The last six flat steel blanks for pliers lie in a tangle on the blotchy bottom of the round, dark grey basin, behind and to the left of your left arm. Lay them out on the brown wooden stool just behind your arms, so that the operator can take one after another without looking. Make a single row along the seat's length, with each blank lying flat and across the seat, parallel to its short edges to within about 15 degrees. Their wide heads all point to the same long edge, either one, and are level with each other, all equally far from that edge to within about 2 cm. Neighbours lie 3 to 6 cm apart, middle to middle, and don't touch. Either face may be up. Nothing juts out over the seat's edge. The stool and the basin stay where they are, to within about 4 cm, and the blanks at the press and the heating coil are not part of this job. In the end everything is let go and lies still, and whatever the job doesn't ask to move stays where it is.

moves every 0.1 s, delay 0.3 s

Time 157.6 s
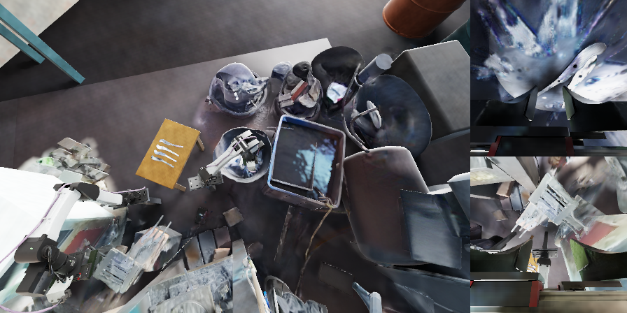C574 R349723195509587451402497478087 L532870347498598483401495486056

L502505502
L502505502
L502505502
L502505502
L502505502
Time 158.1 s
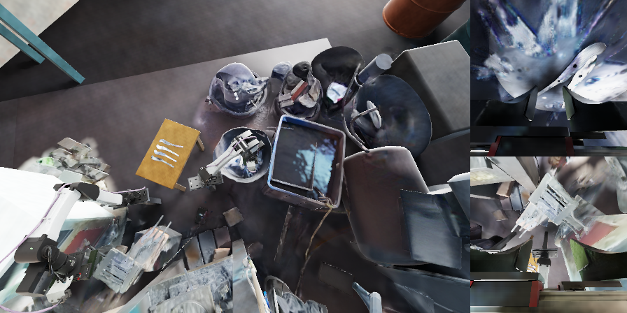C574 R349723195509587451402497478087 L532870347498598483401495486056

L503505502
L503505502
L502505502
L502505502
L502505501501499499481
L501504501501499499481
L499504499501499499475
L495503497500500500487
L494503496500500501492
L494503496
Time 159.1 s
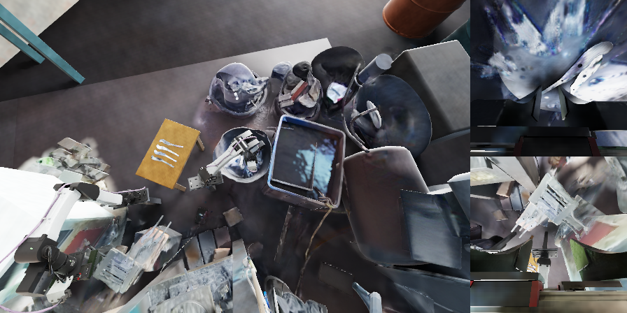C574 R349723195509587451402497478087 L534870347500599483401497486033

L494503496
L494503496
L495503496500500501487
L495503496500500501487
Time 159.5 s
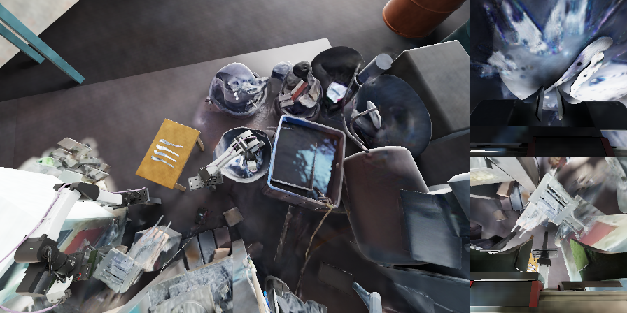C574 R349723195509587451402497478087 L534870348500599484401497486028

L495503496499500501488
L495502495
L495502495
L495502495
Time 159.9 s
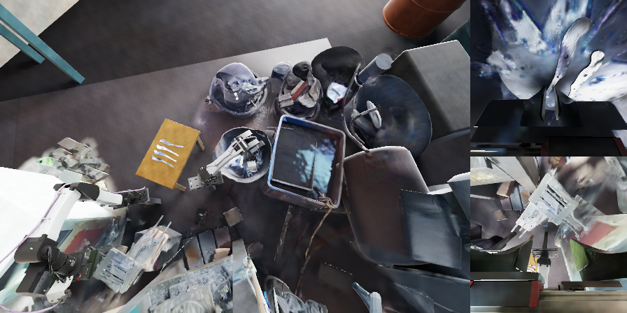C574 R349723195509587451402497478087 L533870348499599484401497485017

L495502495
L495502495499500500484
L495502495499500500484
L496502495499500500485
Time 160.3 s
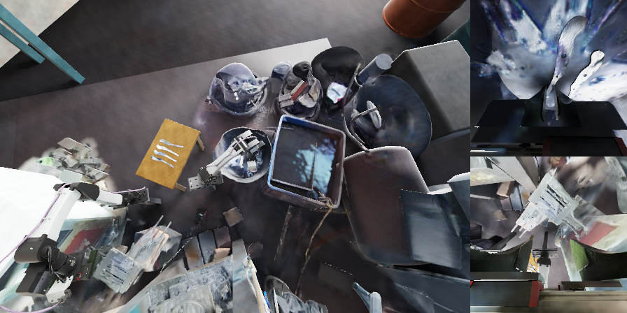C574 R349723195509587451402497478087 L533870348499599484401497485017

L497502496
L496502496
L496502495
L496502495
